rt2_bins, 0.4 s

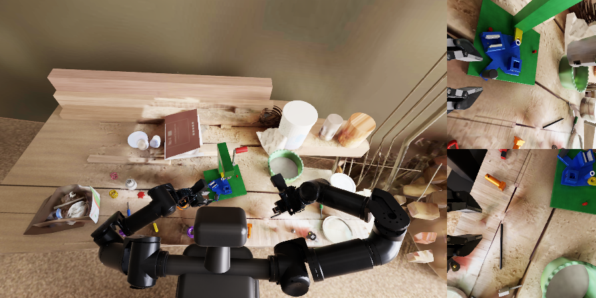R 291 -277 194, 15 4 -99, 42 -91 2, 35. L 379 69 88, 33 -62 -71, -89 -45 -2, 42. Camera -110 -7 1276, 56 0 -83, 4 -100 2

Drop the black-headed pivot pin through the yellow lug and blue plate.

0 133 121 118 125 129 165 173 112 171 130 147 126 98 149
